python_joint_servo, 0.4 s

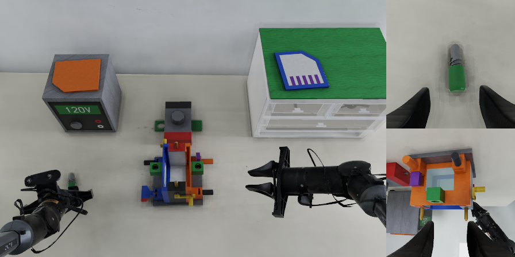R joints -5 89 -40 70 62 51, 274 -138 162, 19 81 -56, -97 22 -1, 30. L joints 6 86 -16 -21 -13 15, 273 350 54, 59 16 -79, 26 -97 0, 46. Camera 4 4 865, 51 0 -86, 1 -100 0
right.servo_j([-0.090, 1.561, -0.703, 1.214, 1.085, 0.895])
right.gripper.move(0.030)
left.servo_j([0.110, 1.508, -0.287, -0.370, -0.219, 0.266])
left.gripper.move(0.046)

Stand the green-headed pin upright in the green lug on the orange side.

right.gripper.move(0.029)
left.servo_j([0.107, 1.653, -0.298, -0.222, -0.360, 0.116])
left.gripper.move(0.045)
